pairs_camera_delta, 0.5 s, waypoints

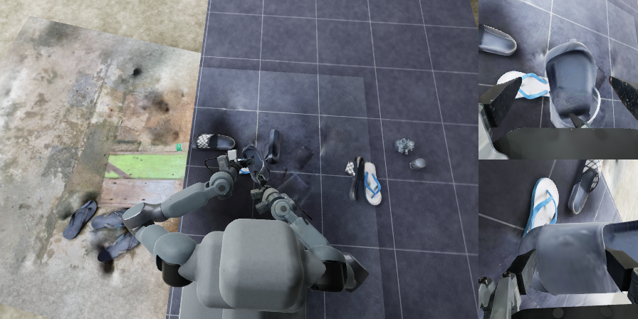R 95 92 1351, -30 -44 85, -34 -78 -52, 72. L 24 -12 1268, 32 -37 87, 91 -13 -39, 101. Camera 1541, 1 -30 -95

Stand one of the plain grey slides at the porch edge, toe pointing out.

R: position x=+1 y=-2 z=-2 rotation rx=+0.2 ry=+0.1 rz=-0.2 grip=-40 | L: position x=+15 y=+6 z=-11 rotation rx=-1.5 ry=+2.0 rz=-9.3 grip=+1
